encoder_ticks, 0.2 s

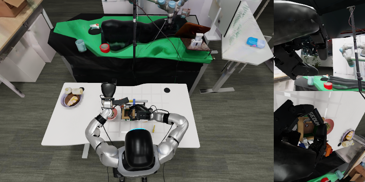R joints -77 -57 95 -12 53 1 -22, 277 26 219, -35 72 -60, 82 55 19, 34, tips -9 66 128, -1 109 126, -44 50 62. L joints -61 48 -44 0 32 40 14, 445 122 378, 82 -11 -56, -49 38 -79, 24, tips -14 -72 125, -14 -105 125, -52 -47 58. Camera -146 11 1138, 57 -3 -82, -7 -100 -1
1167,1405,3127,1906,2652,2065,1797,34,-9,66,128,-1,109,126,-44,50,62,1359,2590,1552,2042,2415,2499,2210,24,-14,-72,125,-14,-105,125,-52,-47,58

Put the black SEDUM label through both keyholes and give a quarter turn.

1186,1495,3083,1926,2762,2109,1719,1,-9,66,128,-1,110,126,-44,50,62,1320,2556,1579,2048,2411,2625,2160,20,-14,-71,125,-14,-106,125,-52,-47,58
